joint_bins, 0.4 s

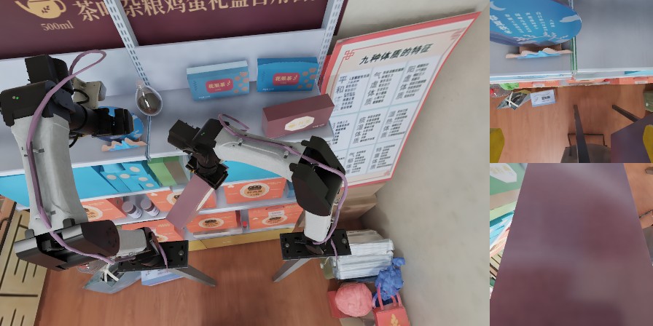R joints 58 102 86 -62 -1 97, 197 69 389, 9 18 -98, -62 -76 -20, 55. L joints 13 77 97 -84 6 10, 274 298 556, 44 0 -90, 4 -100 2, 94. Camera -141 -37 1093, 47 -2 -88, -7 -100 -2

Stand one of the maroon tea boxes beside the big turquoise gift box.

161 134 89 169 174 118 39 128 128 128 128 128 128 255
